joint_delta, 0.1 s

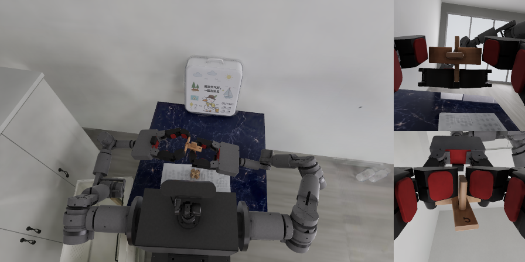R joints -34 62 148 61 -138 -74 -156, 406 37 255, 9 97 21, -99 8 8, 1. L joints -115 -86 91 -67 -110 96 81, 406 45 311, -11 -96 26, -99 13 5, 70. Camera -156 -29 1333, 54 2 -84, 4 -100 1

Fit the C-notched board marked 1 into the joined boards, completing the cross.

R501499498501500503500499 L501499505486504495488489
